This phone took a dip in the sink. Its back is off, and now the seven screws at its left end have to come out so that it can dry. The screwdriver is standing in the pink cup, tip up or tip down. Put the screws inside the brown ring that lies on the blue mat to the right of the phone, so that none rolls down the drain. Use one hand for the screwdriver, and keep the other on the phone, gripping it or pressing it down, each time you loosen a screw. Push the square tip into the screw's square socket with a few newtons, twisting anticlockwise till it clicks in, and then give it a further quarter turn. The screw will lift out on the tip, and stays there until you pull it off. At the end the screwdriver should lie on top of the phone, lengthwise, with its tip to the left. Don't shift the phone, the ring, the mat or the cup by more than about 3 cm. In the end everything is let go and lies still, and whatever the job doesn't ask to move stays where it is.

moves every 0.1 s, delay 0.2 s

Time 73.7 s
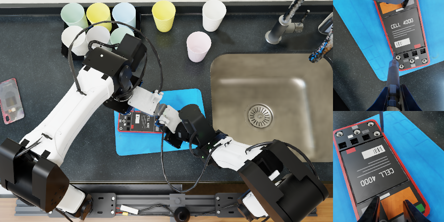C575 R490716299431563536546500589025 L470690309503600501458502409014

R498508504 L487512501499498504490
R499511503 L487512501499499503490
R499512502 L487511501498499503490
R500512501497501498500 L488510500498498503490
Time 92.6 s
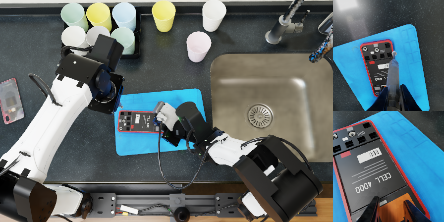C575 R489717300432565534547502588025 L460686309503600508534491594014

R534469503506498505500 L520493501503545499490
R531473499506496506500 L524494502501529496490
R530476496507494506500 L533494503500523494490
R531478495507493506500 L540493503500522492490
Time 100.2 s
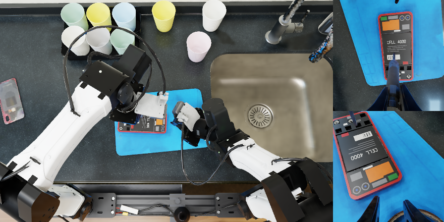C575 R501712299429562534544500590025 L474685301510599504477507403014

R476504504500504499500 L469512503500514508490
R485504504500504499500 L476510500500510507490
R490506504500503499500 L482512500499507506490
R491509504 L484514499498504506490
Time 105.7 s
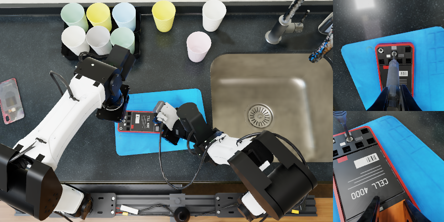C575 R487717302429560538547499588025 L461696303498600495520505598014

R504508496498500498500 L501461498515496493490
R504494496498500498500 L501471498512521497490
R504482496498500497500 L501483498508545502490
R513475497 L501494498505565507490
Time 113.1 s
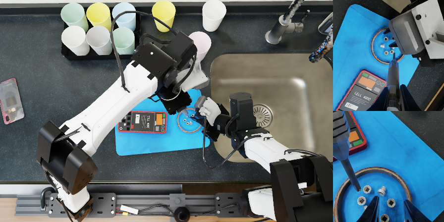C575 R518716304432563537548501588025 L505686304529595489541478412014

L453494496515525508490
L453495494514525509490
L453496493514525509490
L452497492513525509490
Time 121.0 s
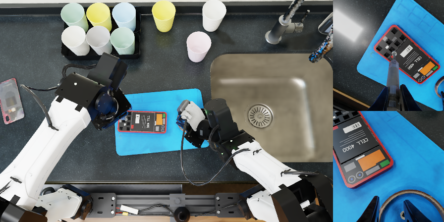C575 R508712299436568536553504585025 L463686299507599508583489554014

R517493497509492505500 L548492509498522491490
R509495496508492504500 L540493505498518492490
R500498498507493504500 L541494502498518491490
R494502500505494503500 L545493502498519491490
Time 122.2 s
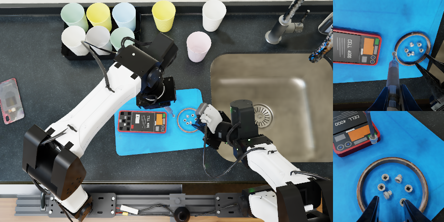C575 R519714297433565535549503587025 L496690306526596491596475509014

R499495501 L524495494499510494490
R500496502 L520495493500508495490
R500498501 L518496493500507496490
R501499501 L518498493500507497490
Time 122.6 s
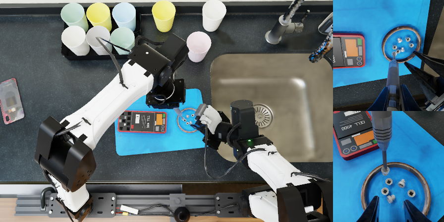C575 R518713297431563535546502589025 L502692305528595486596472500014

L518499494500507497490
L517499495500506496490
L517498495501506496490
L517497495501506496490
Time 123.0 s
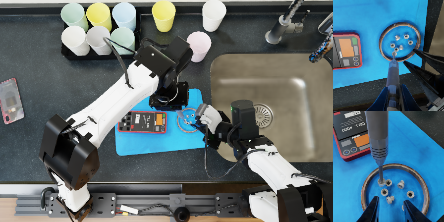C575 R518713297431563536546501589025 L504694304527595484596472496014

L515496495500505497490
L513496496500504497490
L512494497501503496490
L512492497501502496490
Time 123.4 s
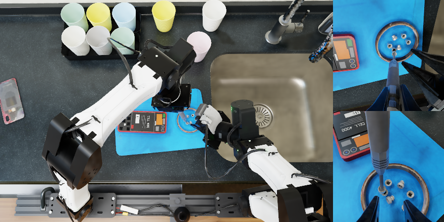C575 R518713297431563536546501589025 L506695303527595483596472493014

L512492497501502496490
L511492496500502497490
L509492497500502497490
L506494498
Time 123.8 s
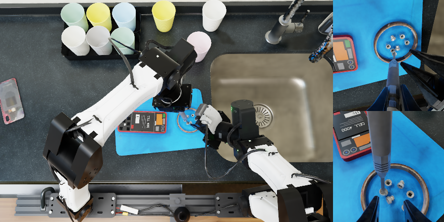C575 R518713297431563536546501589025 L507695303527595483595471492014

L502498499
hold
hold
hold
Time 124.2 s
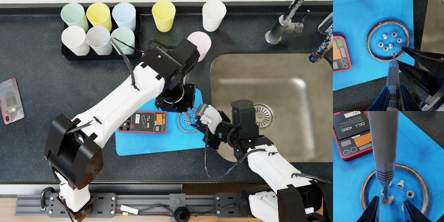C575 R518713297431563536546501589025 L509694303530594483594468491014

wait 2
R496504504 L500500500508522497490
R492508508 L500501500515544493490
R492510507 L500501500521562490490
R493511503497500499500 L499501500524571488490
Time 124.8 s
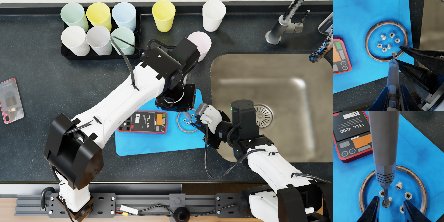C575 R517712299431562537547500588025 L509693303530594483592467480014

R495505503499500499494 L499501500518553491490
R496503502499500500494 L499501500511533495490
R496502502 L499501500506516498490
R496502501 L499501500503508499490
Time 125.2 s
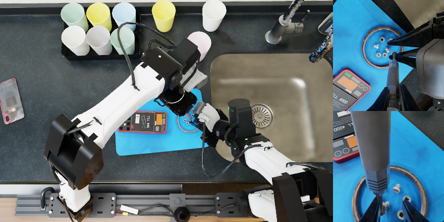C575 R517715300431562537547500588022 L509693303530594483562467428014

R496503501 L498501500501504500490
R497502501 L498501500
R498500502500500500487
R498498502500500500487
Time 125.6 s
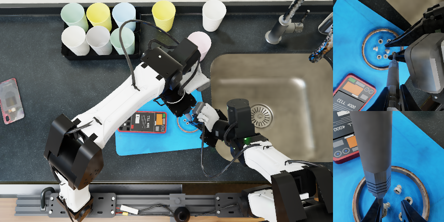C575 R516715299431563537547501588020 L509693303530594483554469422014

R499498503501500500495
R500498503
R500498503
R500498503
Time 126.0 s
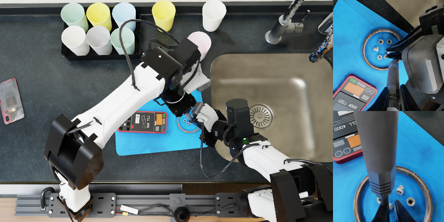C575 R516716299431563536547502588008 L509693303530594484553469421014

R500498503 L499496500501499500490
R500498502 L498491500502499499490
R500499502 L497485499503499498490
R500499502 L496479499505499498490
R500499502 L494473498506499497490
L493468497507499496490
R502502498499500499518 L485471497507505501490
R502504497498500499518 L478477498506511507490
R509494494498500499510 L474485502506515511490
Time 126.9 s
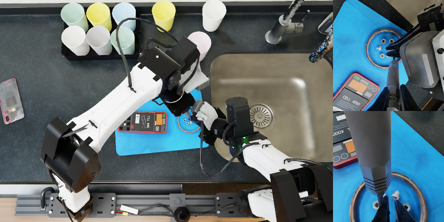C575 R515714301430562537547500588012 L508690304530595487553472420014

R516485492 L472492507508517513490
R524472495503499501500 L476499510509517512490
R528466501507497503500 L477504509507516513490
R528468499507495503500 L478503509506515512490
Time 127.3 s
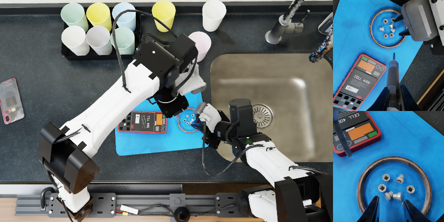C575 R519714298434567534550505587025 L501685301518597485543479412014

R528471497508493503500 L479502508506514511490
R529471498510492504500 L478502508506514511490
R528472500511492504500 L479502507506513512490
R527473501511491503500 L475505506506515514490
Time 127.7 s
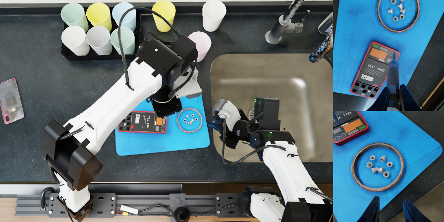C575 R530708297435568534553508585025 L496686302506599486533485407014

R525477501511492503500 L474506505506515515490
R516483501510492503500 L478506502504513512490
R505488501510493503500 L477510499503513514490
R497491501508494503500 L477511497503514514490
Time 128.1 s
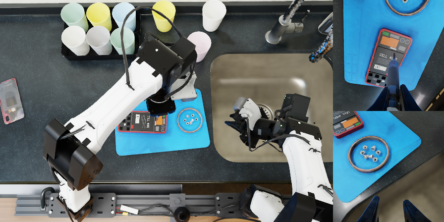C575 R544701296434567535552506585025 L490687303492599491521493402014

R495493500505496504500 L478510497503513513490
R495494499503498504500 L481508498504512511490
R495494499502498505500 L484506500504510509490
R495494499502499505500 L487504500505509507490
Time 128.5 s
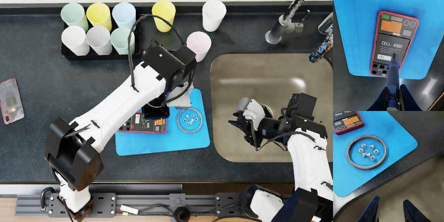C575 R545700297434566536548500588025 L484691302479597492510494401014

R497495500502499504500 L488502501505508506490
R498496500 L488501500505507506490
R499498500 L489500500505507505490
L490499500505506504490
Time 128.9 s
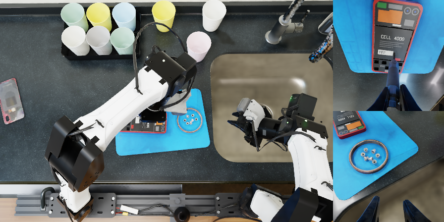C575 R544699297431563536547500588025 L481694302472596494503495400014

L492496501505505503490
L494493501505503502490
L496492501505502501490
L496493501505502500490
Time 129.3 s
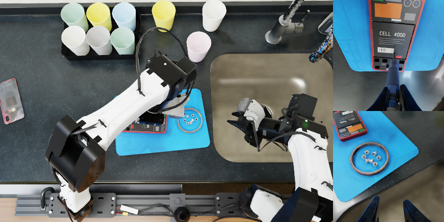C575 R544698297430562536546500589025 L479696301467594495499495400014

L497493501505502500490
L496493501504502500490
L497493501504501500490
L498496501
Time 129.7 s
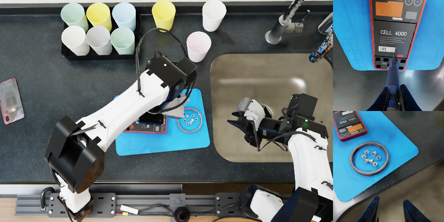C575 R544698297430562536546500589025 L479696301467594497498496400014

hold
hold
hold
hold
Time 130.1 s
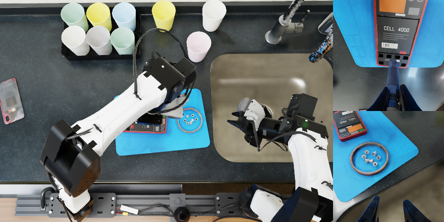C575 R544698297430562536546500589025 L478694302467594500497499400014

hold
L500505498500501500509
L501509498
L505509497499501498500
L510507498499501496500
L519510498499500493500
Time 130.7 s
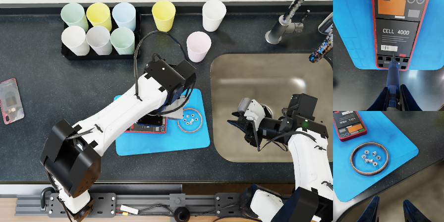C575 R544698297430562536546500589025 L478696301467594501496500400014

L528517497498500489500
L533526495497500487500
L533534492494499487500
L523530491493498491500
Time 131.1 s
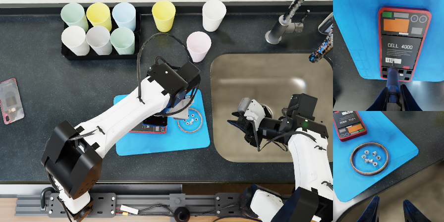C575 R544698297430562536546500589025 L484698303474596506494504400014

L519536490492498493500
L519544490492498493500
L513543489492498504500
L504537487491498515500
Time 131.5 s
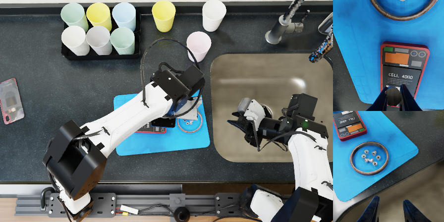C575 R544699297430562536546500589025 L492705303487599508494507400014

L493532492494497521500
L484526501499497523500
L479518505501496516500
L479513506502497509500
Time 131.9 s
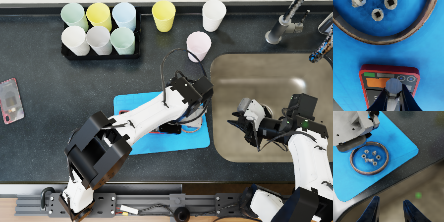C575 R544699297430562536546500589025 L494715300476597501492499400014

L484509504501498505514
L488507502499498504508
L493504503
L495504503
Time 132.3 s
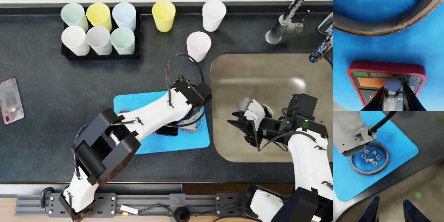C575 R544699297430562536546500589025 L488718299464593502493499400020

L495504503
L495504503
L495504503
L497504502500498501512
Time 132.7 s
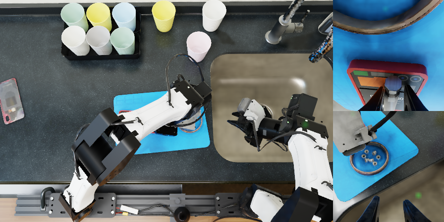C575 R544699297430562536546500589025 L488718300463593502493500400023

L499503500500499501512
L499503499499500501506
L499503499
L500503500
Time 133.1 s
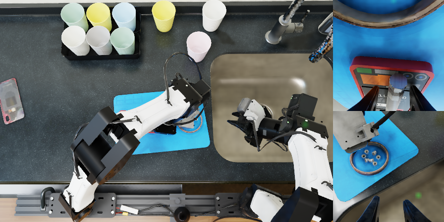C575 R544699297430562536546500589025 L487718300463593502494500400034

L500502500
L501495500
L501489500
L502473501
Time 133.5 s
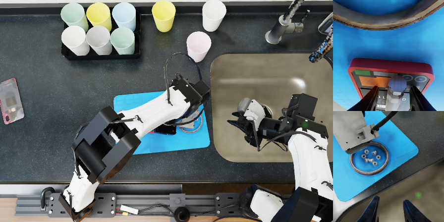C575 R544699297430562536546500589025 L487719300462593502494499400034

L503458502
L505452504503500497500
L506450505504499495500
L506460505505500495500
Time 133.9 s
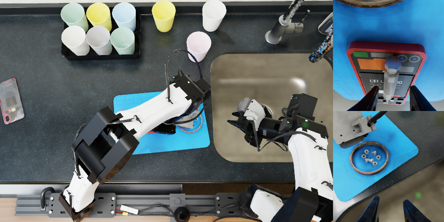C575 R544699297430562536546500589025 L486715299459591499494496400034

L506472505505500495500
L504482503504500496500
L503484501503500496500
L503484501503500496500
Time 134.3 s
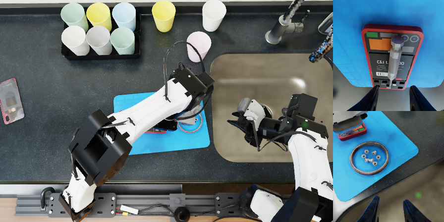C575 R544699297430562536546500589025 L487706300460592499494497400034

L503484501503500497500
L503486501503500497500
L503491502502500497500
L501496500
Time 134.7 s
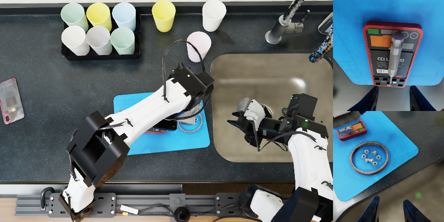C575 R544699297430562536546500589025 L487704300461592500495498400034

hold
hold
hold
hold
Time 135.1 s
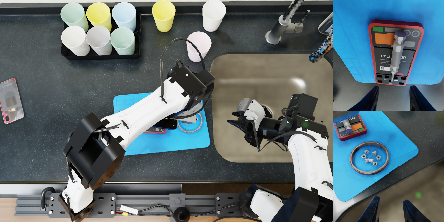C575 R544699297430562536546500589025 L487702301463593502495500400034

hold
hold
hold
hold
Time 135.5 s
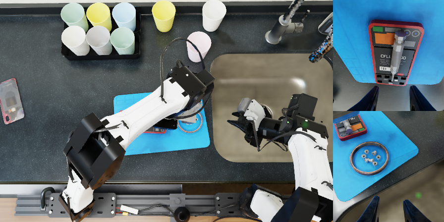C575 R544699297430562536546500589025 L487702301463593502495500400034

hold
hold
hold
hold
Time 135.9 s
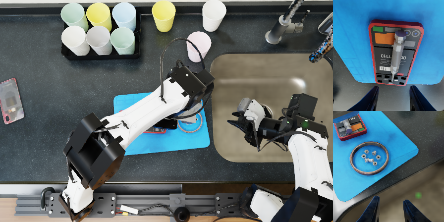C575 R544699297430562536546500589025 L487702301463593502495500400034

hold
hold
hold
hold
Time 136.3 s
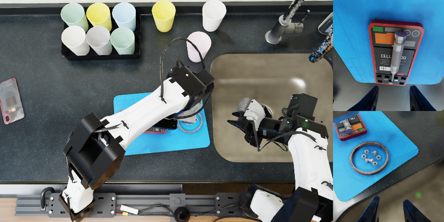C575 R544699297430562536546500589025 L487702301463593502495500400034

done
